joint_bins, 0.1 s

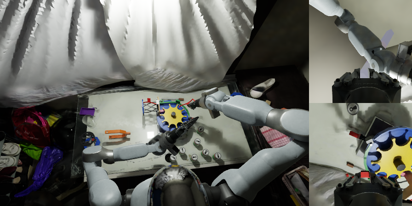R joints -107 -51 52 111 -48 25 -8, 515 -208 211, 39 24 -89, -44 90 5, 22. L joints 26 -63 57 -105 61 32 -50, 327 -172 436, 20 -62 76, 63 -52 -58, 20. Camera 14 46 1230, 46 -3 -89, -8 -100 0

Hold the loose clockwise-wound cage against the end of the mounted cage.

128 128 128 128 128 128 128 0 130 129 127 128 127 130 127 53
